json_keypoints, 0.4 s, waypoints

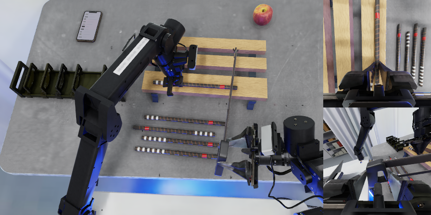R 171 -87 160, 6 95 -29, 95 -15 -29, 56. L 422 33 83, -3 -28 -96, -100 7 1, 12. Camera -16 0 863, 41 10 -91, 5 -99 -9
{"right": {"points": [164.1, -201.3, 195.6, 135.2, -81.2, 171.2, 207.2, -92.4, 149.4]}, "left": {"points": [425.8, 67.0, 197.9, 405.8, 34.3, 83.1, 437.8, 31.9, 82.7]}}

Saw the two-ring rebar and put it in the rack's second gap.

{"right": {"points": [185.6, -273.2, 218.1, 177.9, -163.8, 166.4, 211.4, -171.4, 157.4]}, "left": {"points": [410.4, 116.2, 224.0, 399.2, 81.0, 109.4, 419.2, 81.7, 108.9]}}
